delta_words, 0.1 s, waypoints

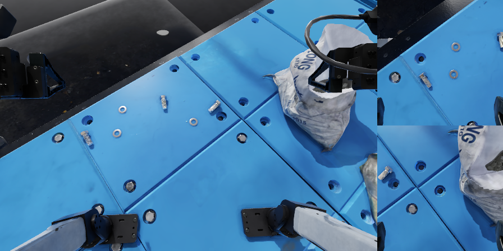R 299 265 217, -3 89 46, 100 2 4, 98. L -288 264 197, -2 88 47, 100 0 4, 98. Camera 566, 2 92 40, 100 -2 0

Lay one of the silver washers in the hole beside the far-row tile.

L right 1 down 7
